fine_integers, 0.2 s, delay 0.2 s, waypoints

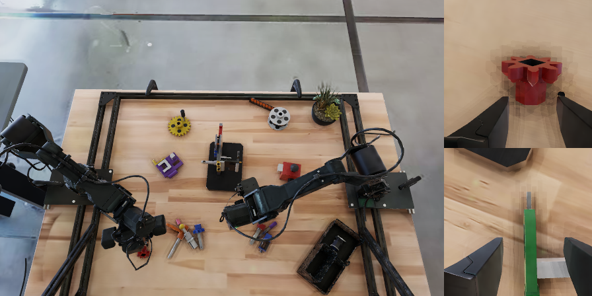R -56 -72 36, 31 12 -94, 36 -93 -1, 38. L -185 269 27, -44 -13 -89, -26 97 -1, 29. Camera -300 14 1030, 41 1 -91, 1 -100 0
-5635,-7152,3640,-29810,-5532,-5109,3770,-18490,26892,2705,3430,-26464,1032,2873

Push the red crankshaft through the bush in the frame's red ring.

-6032,-7356,4840,-28674,-11437,-5504,3810,-17092,27107,4505,3324,-25170,633,2880
